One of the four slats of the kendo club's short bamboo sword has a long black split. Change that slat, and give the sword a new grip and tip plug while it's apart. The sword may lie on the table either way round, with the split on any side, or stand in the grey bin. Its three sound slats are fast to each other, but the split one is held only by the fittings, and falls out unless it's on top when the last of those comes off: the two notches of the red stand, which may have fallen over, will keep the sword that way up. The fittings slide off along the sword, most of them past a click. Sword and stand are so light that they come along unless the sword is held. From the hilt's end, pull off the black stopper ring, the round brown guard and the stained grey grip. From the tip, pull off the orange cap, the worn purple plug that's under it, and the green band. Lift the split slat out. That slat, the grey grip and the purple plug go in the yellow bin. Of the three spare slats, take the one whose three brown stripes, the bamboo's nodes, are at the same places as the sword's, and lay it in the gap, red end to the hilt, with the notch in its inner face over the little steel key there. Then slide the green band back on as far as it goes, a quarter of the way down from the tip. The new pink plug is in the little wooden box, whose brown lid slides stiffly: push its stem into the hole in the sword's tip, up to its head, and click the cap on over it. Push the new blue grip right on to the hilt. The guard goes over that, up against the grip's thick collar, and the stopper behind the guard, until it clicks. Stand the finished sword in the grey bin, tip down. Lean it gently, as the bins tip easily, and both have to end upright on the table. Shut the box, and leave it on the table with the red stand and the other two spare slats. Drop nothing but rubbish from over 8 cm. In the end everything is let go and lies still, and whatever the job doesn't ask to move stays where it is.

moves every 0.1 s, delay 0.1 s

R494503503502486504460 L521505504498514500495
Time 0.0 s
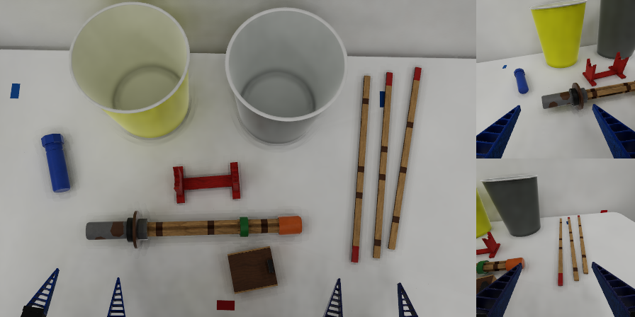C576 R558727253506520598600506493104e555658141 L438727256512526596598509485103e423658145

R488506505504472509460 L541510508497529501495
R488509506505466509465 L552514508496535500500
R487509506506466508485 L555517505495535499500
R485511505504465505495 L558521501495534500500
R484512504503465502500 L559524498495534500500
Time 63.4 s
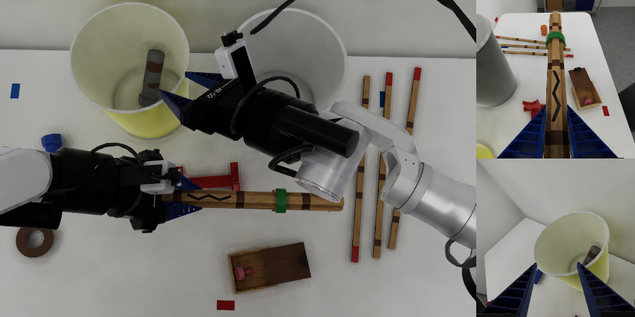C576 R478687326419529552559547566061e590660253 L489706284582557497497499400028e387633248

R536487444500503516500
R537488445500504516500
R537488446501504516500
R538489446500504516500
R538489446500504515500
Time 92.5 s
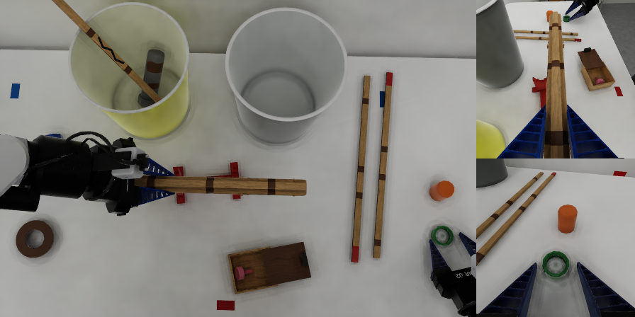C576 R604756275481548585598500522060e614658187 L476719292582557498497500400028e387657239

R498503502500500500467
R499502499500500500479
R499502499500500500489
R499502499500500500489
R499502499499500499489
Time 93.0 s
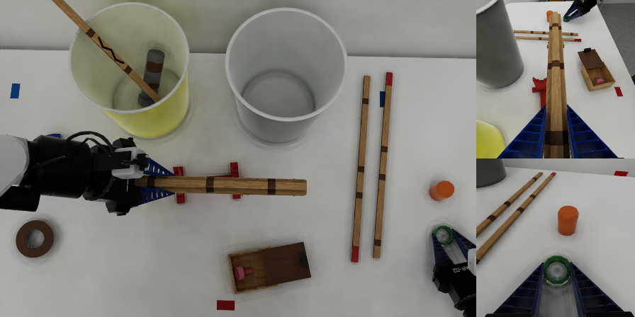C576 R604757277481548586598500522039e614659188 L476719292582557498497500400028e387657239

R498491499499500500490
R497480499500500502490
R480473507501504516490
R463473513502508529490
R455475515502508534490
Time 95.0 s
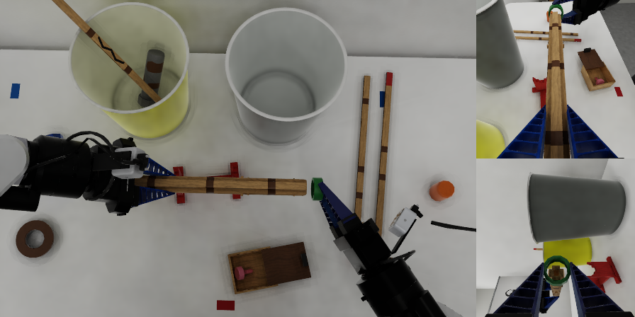C576 R536717293453499588499600500039e608672198 L476719292582557498497500400028e387657239

R501498501
hold
hold
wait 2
R498500500
R496501501500501500490
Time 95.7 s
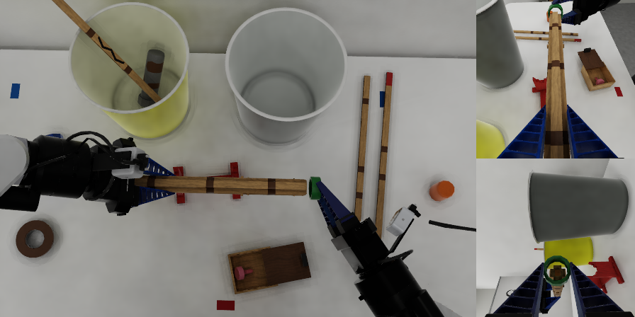C576 R536717293453499588498600500039e607672197 L476719292582557498497500400028e387657239

R494501501
R493501500
R495500500
R495500499
R494500499
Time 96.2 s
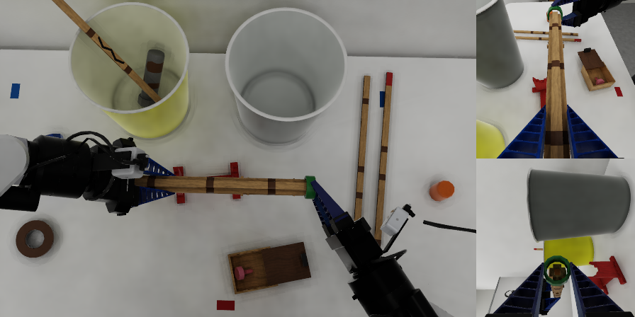C576 R534717294454499589499600501039e606674197 L476719292582557498497500400028e387657239

R495501500
R498500500
hold
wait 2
R487501500
R475500500
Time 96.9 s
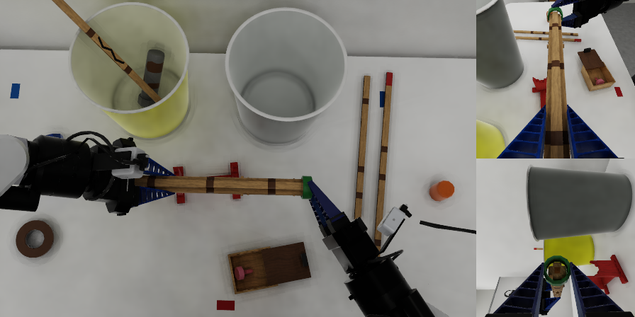C576 R532717294454499589499600501039e605676196 L476719292582557498497500400028e387657239

R469499500
R470499500
R471499500
R476499500
R482499500
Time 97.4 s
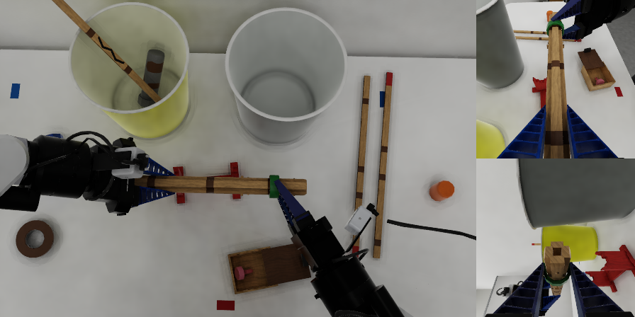C576 R517717294454499589499600500039e596683194 L476719292582557498497500400028e387657239

R485500500
R487500500
R489500500
R492500500
R494500500
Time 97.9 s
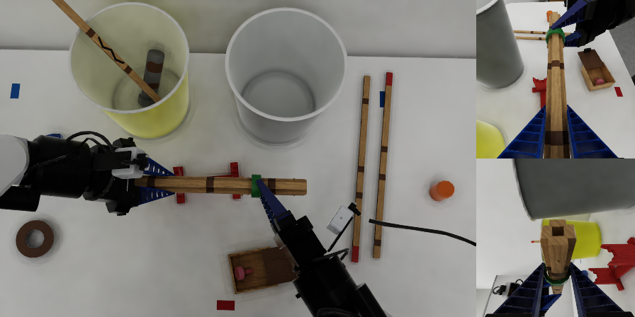C576 R510717294454499589499600501039e591687193 L476719292582557498497500400028e387657239

R495500500
R494501500
R493500500
R492500499
R495500499
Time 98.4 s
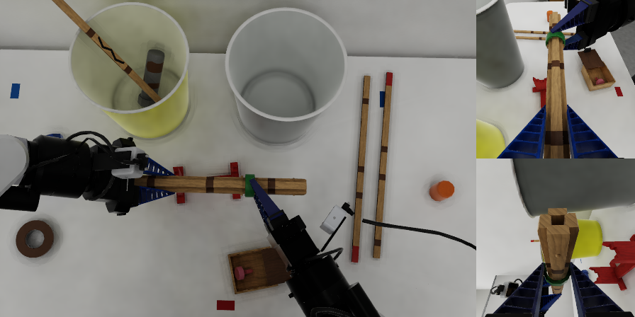C576 R508717295454499589499600500039e589688192 L476719292582557498497500400028e387657239

R498500500
hold
hold
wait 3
R499500500500500500519
R499500500500500500519
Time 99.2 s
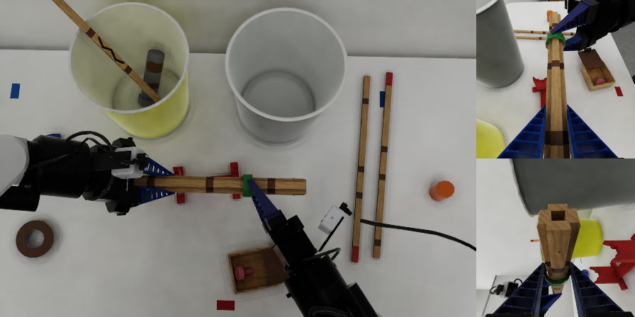C576 R507717295454499589498600500041e588689192 L476719292582557498497500400028e387657239

R500500500500500500514
hold
hold
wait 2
R509500484
R517500469
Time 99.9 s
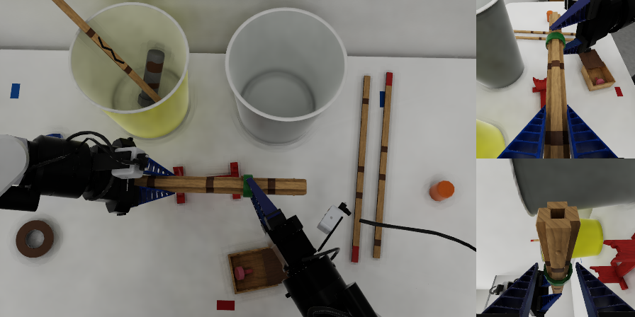C576 R507716294454499589498600501057e589688192 L476719292582557498497500400028e387657239

R510505468503494490474
R499505475507488481474
R493504484510485476485
R489504487511484475500
R489503490511483474500
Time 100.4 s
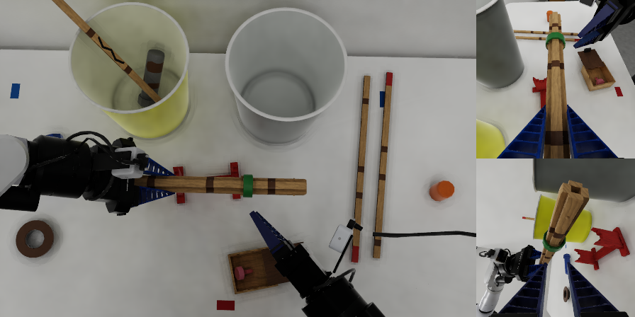C576 R508719281440505580525596513031e599680190 L476719292582557498497500400028e387657239

R489504490511483474500
R489502491512484474500
R489503491511484474500
R490503491511483474500
R490504490511482474500
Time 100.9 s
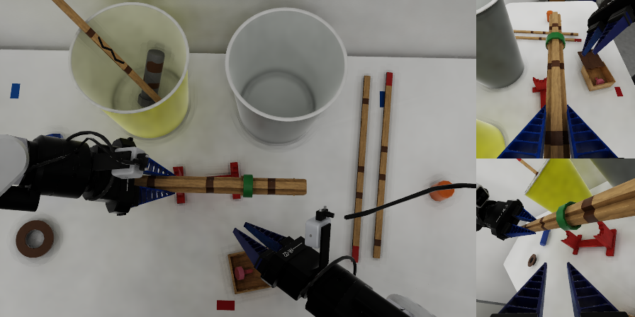C576 R502722275425526561559569542031e603676195 L476719292582557498497500400028e387657239

R492506489510481475500
R493507488508480476500
R495511486506478476500
R496513484504477477500
R499516484502476477500
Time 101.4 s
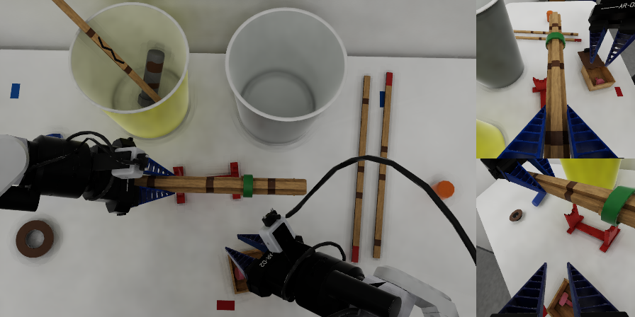C576 R499728268426555538561534572031e605674210 L476719292582557498497500400028e387657239

R501517484502476477500
R503517487502475477500
R501517487502475478500
R502515492504475478500
R503515491503475478500
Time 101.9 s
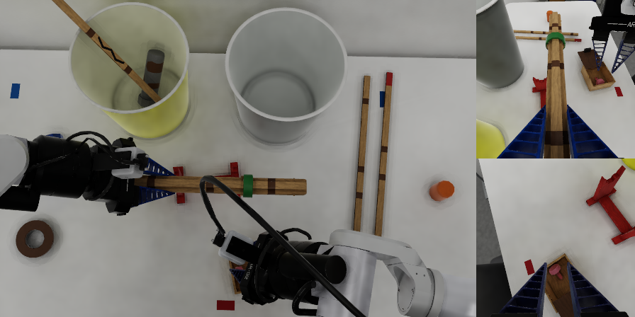C576 R500737260444583510533511594031e598671236 L476719292582557498497500400028e387657239

R505514494504475479500
R505514495504475479500
R505514494504475478500
R505514494505475478500
R503508497503485488500
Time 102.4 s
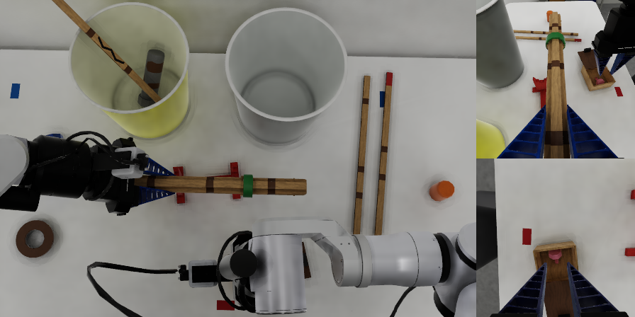C576 R502744256479598497489500599031e579671254 L476719292582557498497500400028e387657239

R501503500501496497500
hold
hold
hold
R498509500
R497518500499500501500
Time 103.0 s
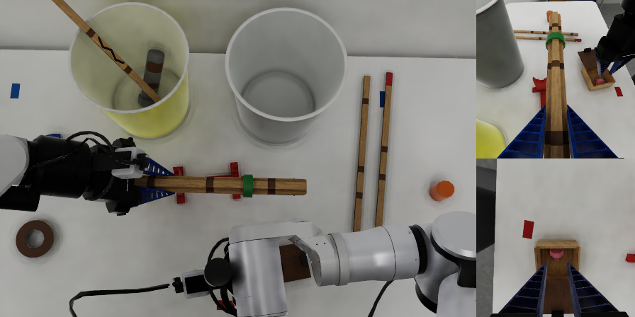C576 R503746256486599498481499598031e573671257 L476719292582557498497500400028e387657239

R497518498
R498514499
R497511499
R498511499
R498511499
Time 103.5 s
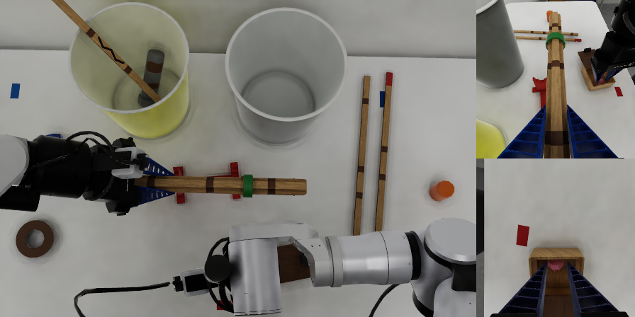C576 R502753256485599497481500598031e572674255 L476719292582557498497500400028e387657239

R498511498
R499507499500499500481
R499502499500499500481
R499500500500500500489
R499500499500500500489
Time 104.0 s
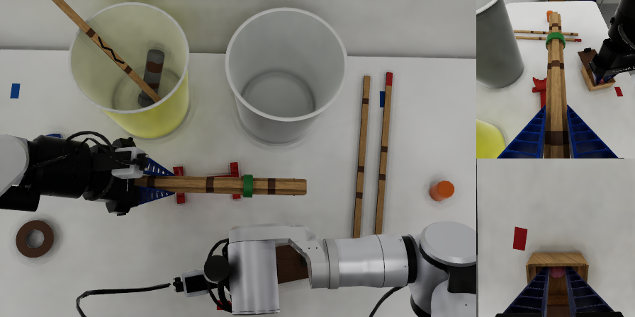C576 R501757256485599497481500598024e572675254 L476719292582557498497500400028e387657239

R499500499500500500489
R499489500
R499478500
R502471505500506505490
R507470508499512508490
R514471512498521514490
R516471514497527519490
